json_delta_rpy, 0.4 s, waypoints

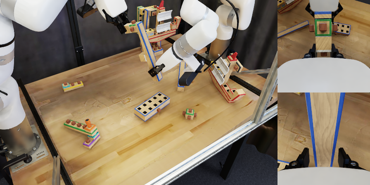R -63 -27 157, 60 21 -77, 37 -93 4, 54. L 70 32 308, -54 -25 -81, -37 93 -4, 31. Camera -679 499 700, 63 -45 -64, -58 -82 0

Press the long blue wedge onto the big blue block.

{"right": {"position": {"x": 4.1, "y": -0.2, "z": -5.3}, "rotation": {"roll": -0.3, "pitch": -0.3, "yaw": 0.2}, "grip": 0.00}, "left": {"position": {"x": 0.1, "y": -0.1, "z": 0.1}, "grip": 0.00}}
